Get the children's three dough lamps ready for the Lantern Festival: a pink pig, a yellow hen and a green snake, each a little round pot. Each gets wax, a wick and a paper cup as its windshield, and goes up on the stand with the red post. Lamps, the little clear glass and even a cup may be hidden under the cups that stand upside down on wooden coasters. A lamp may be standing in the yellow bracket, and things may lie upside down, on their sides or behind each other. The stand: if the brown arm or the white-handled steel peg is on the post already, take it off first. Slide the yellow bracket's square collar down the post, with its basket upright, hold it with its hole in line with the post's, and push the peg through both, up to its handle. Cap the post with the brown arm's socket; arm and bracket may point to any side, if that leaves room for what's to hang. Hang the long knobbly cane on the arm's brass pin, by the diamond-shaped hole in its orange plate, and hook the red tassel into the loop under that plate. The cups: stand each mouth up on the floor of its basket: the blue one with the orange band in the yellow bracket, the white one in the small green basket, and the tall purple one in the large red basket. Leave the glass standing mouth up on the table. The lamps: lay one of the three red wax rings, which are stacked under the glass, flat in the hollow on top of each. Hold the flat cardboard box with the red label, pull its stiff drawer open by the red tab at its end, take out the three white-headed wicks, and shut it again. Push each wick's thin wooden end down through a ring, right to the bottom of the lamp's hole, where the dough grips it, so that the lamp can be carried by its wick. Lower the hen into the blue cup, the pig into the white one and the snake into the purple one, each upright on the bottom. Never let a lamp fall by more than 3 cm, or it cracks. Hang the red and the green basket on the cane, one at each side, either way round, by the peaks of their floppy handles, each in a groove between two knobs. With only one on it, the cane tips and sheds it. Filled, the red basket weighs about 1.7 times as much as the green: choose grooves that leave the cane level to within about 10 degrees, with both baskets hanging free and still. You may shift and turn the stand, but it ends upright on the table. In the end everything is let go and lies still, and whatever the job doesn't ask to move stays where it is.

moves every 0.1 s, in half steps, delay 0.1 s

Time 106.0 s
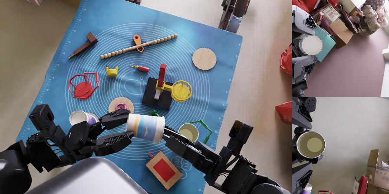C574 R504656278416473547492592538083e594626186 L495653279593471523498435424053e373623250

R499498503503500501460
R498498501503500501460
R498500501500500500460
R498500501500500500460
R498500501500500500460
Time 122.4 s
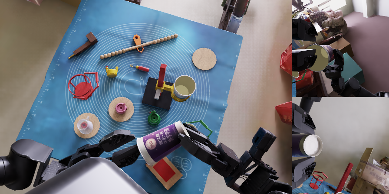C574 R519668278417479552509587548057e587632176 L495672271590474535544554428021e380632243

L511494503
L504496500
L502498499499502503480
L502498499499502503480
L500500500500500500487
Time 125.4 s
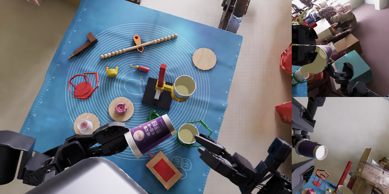C574 R530670271417479552508587549070e590628173 L488671279593494536534555423003e372616252

L430474574477506552498
L435478567478506549498
L463488537488506533498
L458488542486504534498e597358588
L437482566479502547498e630324573
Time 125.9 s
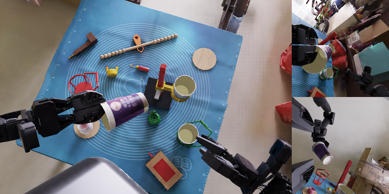C574 R531670271417479552508587548070e590628173 L472666296588536532511548413003e378570286

L431476585479506556498
L428474587478504554498
L428472588482502552498
L425474590484502553498
L439486578484504548498e600442480
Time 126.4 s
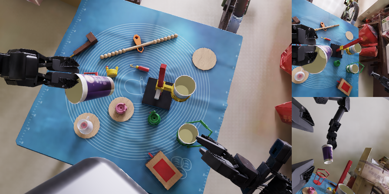C574 R531670271417479552508587548070e590628173 L452661318556581515489525404003e414533294

L449496571484502544498e574468487
L468516557484502540498
L479534547486504539498
L493566526483504538498e553536533
L503584519483504538498e540554543
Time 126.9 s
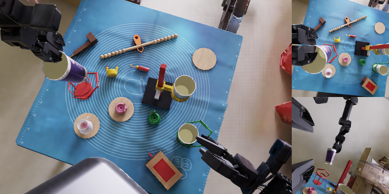C574 R531670271417479552508587548070e590628173 L442666331525597502483506402003e434529295

L519586511486502530498
L519584506486502525498
L513566500488504520498e516556532
L509548500494504514498e490542525
L512522501
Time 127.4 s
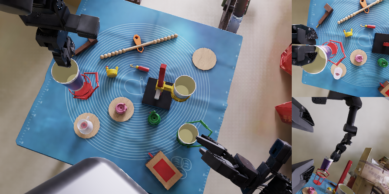C574 R531670271417479552508587548070e590628173 L444685333500600490482491402003e443542304

L508508498
hold
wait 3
L504524503
L505548506
L503566501e478558527
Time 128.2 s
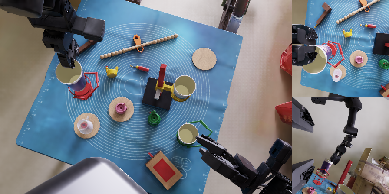C574 R531670271417479552508587548070e590628173 L445690334499599490481490402003e442547306

L501572497e471564526
L504558495
L504544495
L500530500
L500522500e486522507
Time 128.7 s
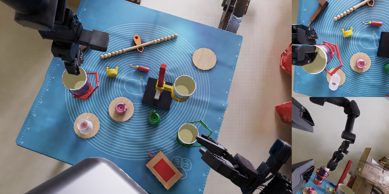C574 R531670271417479552508587548070e590628173 L445704334499599490481490402003e439559311

L503510501e486512503
L504504500
L503500501500500500514
L501500502500500500510
L501500502500500500507
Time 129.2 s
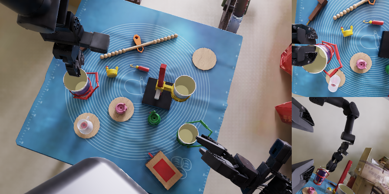C574 R531670271417479552508587548070e590628173 L445706334499599490481489402007e438561311

hold
hold
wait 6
L501472502
L500444504
L500440496503494496500
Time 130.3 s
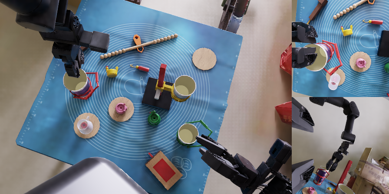C574 R531670271417479552508587548070e590628173 L446703333499599489481489402011e437559311

L499452480504488494500
L497474441505474488500e433460483
L497490416509464482500e405470481
L500510386508456476500
L498522382510454475500
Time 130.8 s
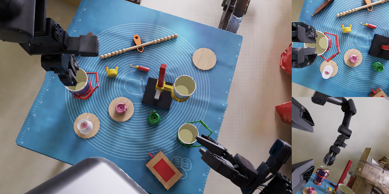C574 R531670271417479552508587548070e590628173 L446696321511599496501496400011e423551307

L495542381506456477540
L496558392505460479540
L494562404503466483539e408598487
L494556413500472487522e417596478
L499538442502480490511
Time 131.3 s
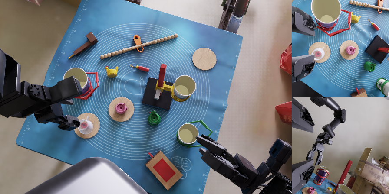C574 R531670271417479552508587548070e590628173 L445708297528595512536501407053e399565304

L502526456501486493500
L502514479500492496500
L499506489
hold
hold
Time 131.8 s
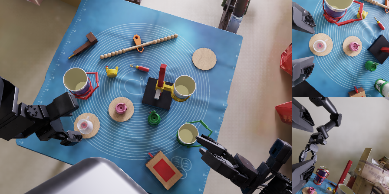C574 R531670271417479552508587548070e590628173 L445712289531594515544499410060e393576302

hold
L507526501
L513554503501502497500
L513554500
L513544498
L512532501
L507524501e506526499
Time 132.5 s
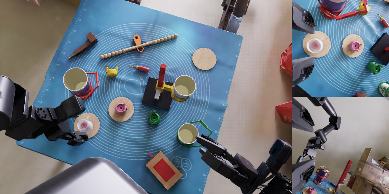C574 R531670271417479552508587548070e590628173 L448723291533593515544499410060e395585303

L504512498e499514498
L502504499
L500502500500500500460
L500500500500500500460
L500500500500500500460
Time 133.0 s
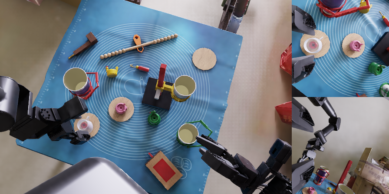C574 R531670271417479552508587548070e590628173 L448725291532593515544499410047e396588303

L500500500500500500461
L500500500500500500461
L500500500500500500461
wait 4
R479506520513496498500 L500468500
R457512540525492496500 L500438500
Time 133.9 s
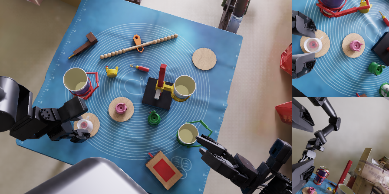C574 R530671271417479551509586550070e589629175 L448724290532594515543499410040e395587302

R446510557531490495500 L509424504502500495490
R449514562532488493500 L513426507501500493490
R461510551524492494500 L529440503502500477490
R475508540516496496500 L549450504504498460490e431502443
R491508518508498498500 L555458497502498452490e423528429
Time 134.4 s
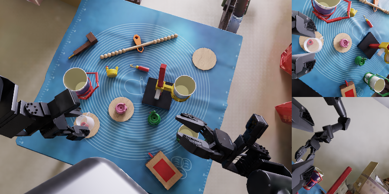C574 R517674284411472537507570571070e579640190 L454707290548587515542492410040e383579292

R499502507 L561458500501498445490
R503502501 L562456502502496443490
L552462500503496449490
L530478505502496470490
L546470515503494462490
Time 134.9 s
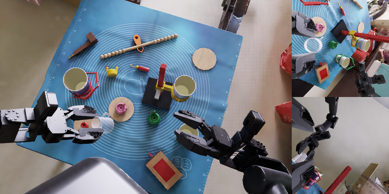C574 R516674285411471536506570572070e577641193 L467698288579560515535476410040e366594267

L566454511505498448490
L569456503502496443490
L568454506504496442490
L568456506504496442490
L569454503502498443490
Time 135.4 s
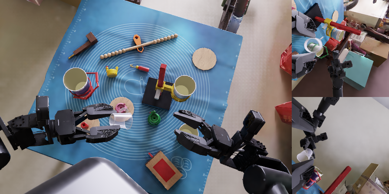C574 R516674285411471536506569572070e577641193 L483687288597517517522464409040e371619241

L570454505502498443490
L568454506502496443490e615600457
L561460505501496450490e613582467
L555464506501498454490
L540472509503498467490
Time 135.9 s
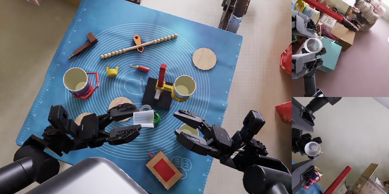C574 R516674285411471536506569572070e577641193 L498676287593468518503459409040e394643230

L532478506502498477490
L513488504501500488490
L506496504
hold
hold
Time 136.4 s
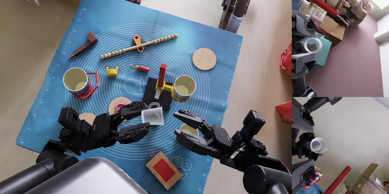C574 R516674285411471536506569572070e577641193 L503672287588455518498459409040e406648230

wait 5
R480492508
R459486517502504499500
R455480517
R460484509
R472490507
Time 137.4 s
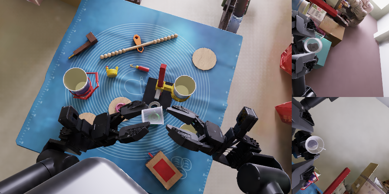C574 R510672288412472538509569572070e576642193 L503672287587455518498460409040e406649230

R476492506
R483494502
R491496500
R495498498499500503460
R495498498499500503460
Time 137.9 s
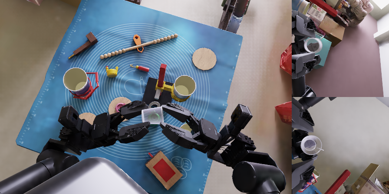C574 R507671289412471538508569572068e575642194 L503672287587455518498460409040e406649230

R496498500499500503460
R496500500501500502460
R496500500501500502460
R496498500498500501460
R496498500
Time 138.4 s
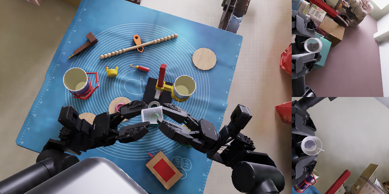C574 R507671289412471537508569572049e575642194 L503672288587455518498459409040e406649230

R496498500
hold
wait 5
L502500499500500500514
L502500499500500500514
L501500497500500500512
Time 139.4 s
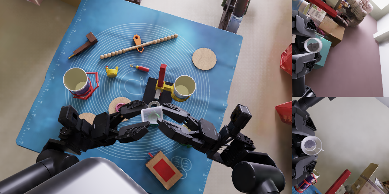C574 R507671289412471538508569572049e575642194 L503672288587455518498460409044e406649230

L500500500500498500506
hold
hold
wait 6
R518506495500500496490 L470514495
R536512491500500491490 L443530489
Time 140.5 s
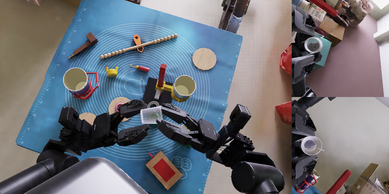C574 R507671289412471538508569572049e576642193 L503672287587455518498460408053e406648230

R555516494501500470490 L438536489
R564514503503500453490 L448530491
R573506510506498445490 L470516495
R570508509504498442490 L491508500
R571518515505498439490
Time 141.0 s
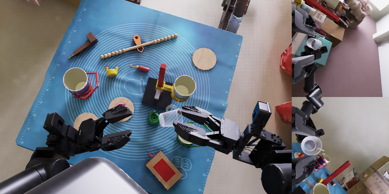C574 R521676288407503537531562572049e587633191 L492678285587455519499459409053e404648228

R568526519506498441490
R562546529503498445490
R558566535501498445490
R556584548502498447490e490508541
R554594558503498449490e479520551
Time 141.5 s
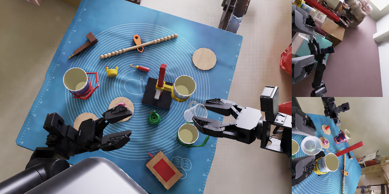C574 R538690295421550536557536574049e595623194 L492678285587455519499459409053e404648228

R553596560502502452490
R556596557501502450490
R545584544501500459490
R537568537501498466490 Le494498510
R532550528500500473490 Le494498510
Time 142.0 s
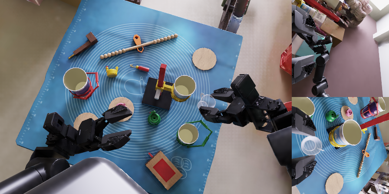C574 R550714309448577538566508575049e589628207 L491678285587455519499460409053e404648228

R523534522500500482490
R516518510500500491490
R510506502
R506500504
R505500502
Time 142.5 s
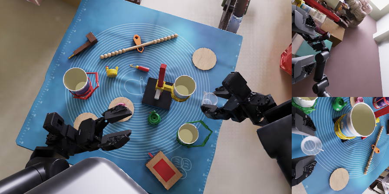C574 R554720312456582537566501575049e586628212 L492678285587455518499460408053e404648230

R505500502
R505500502
R505500502
R505500502
R505500502
R505500502
R504498503
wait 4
R500512500
R500526500
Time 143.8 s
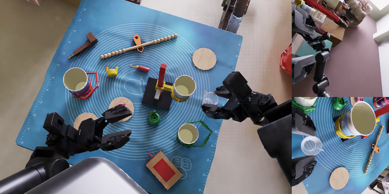C574 R554720312457582538566500575049e586628212 L492678285587455518499460409053e404648230

R499528498
R499526494
R500514496
R498506496
R496502497500500500514
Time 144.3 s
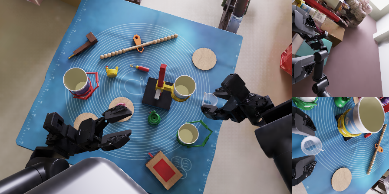C574 R555724313457582538566500575049e584630214 L492678285587455518499460409053e404648230

R496502497500500500512
R496504497500500500510
R498504496498500501505
R498504496
R498502496
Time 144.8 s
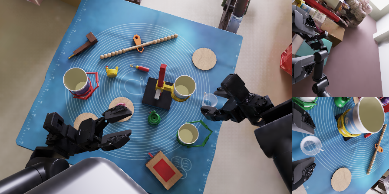C574 R554724313457582538566500575060e584630214 L492678285587455518499460409053e403647230

hold
hold
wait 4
R512478487 L504512494508510512473
R522454477 L507526487516518523473
R510430472 L507538487526524534479
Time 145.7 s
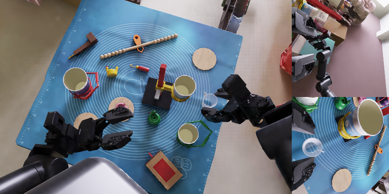C574 R555722310457582537566501575060e587628211 L492680284591459513497463407041e402647232

R482418469 L511544483529528539492
R456408462 L511544486529530539500
R448404455 L511540483531530538500
R447422449502500499523 L511542483531530538500
R451444444502500499523 L511542481529532539500
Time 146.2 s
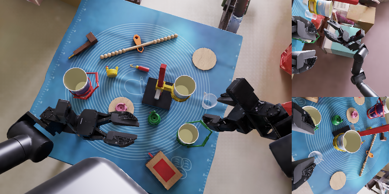C574 R550702300458583537567501574061e595622200 L495692280598495483482484403027e393642245

R453480430500500500518e500508448 L510540484529530539500
R457504425501502497509e493516443 L510540484531530538500e480478535
R453536409496504497500 L511540481531532538500e489484531
R454552402496506497500 L513538486531530538500
R456562397496506497500 L512536489531530538500
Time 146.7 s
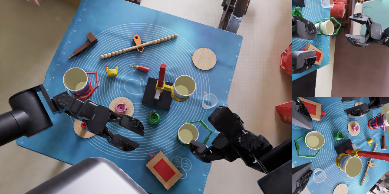C574 R539702281461584538569499572083e596623187 L497705275584538461458499409027e388636256

R453564396496504500500 L512538485530530536500
R453564396496504500500 L511538483530530536500
R454564393495506498500 L511538483531530538500
R457558403495506498500 L517532485527528536500
R462550416495504498500 L519528484524526530500
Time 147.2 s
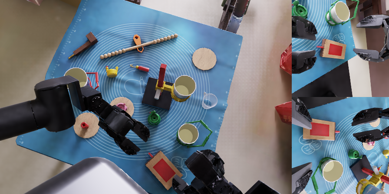C574 R528717256465586538573499568083e592625172 L498717272551575458435502424027e393636264

R473536439 L516520487518520522500
R481528454e483506471 L512514489513514516500
R494516476e487504480 L507506496506508508500
R497506490 L506500495
R501498506
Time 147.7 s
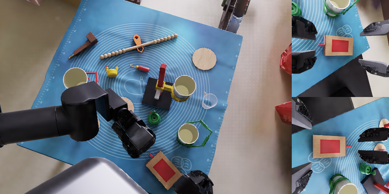C574 R523725243467587536574500567083e589626165 L500722269533586462426499433027e402640268

R501498506
hold
hold
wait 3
R491524509 L509522491
R482546518 L518542482
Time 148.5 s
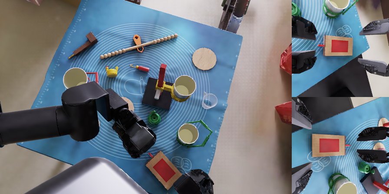C574 R523726245467586538574499567083e588628166 L501723269533587462426499433027e403641268

R480548515 L519542479
R488540511 L515532486499498498500
R491528509 L511524490
R492522506 L506520490
R497512504 L503512492
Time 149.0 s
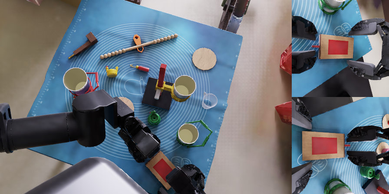C574 R519735248466587537574500567083e583634169 L505731266534586463426500433027e407644266

R500504500 L501504497
R500500500500500500460 L502500499500500500473
R500500500500500500460 L502500499500500500473
R500500500500500500460 L499500498500500500482
R499500498500500500460 L500500500500500500495
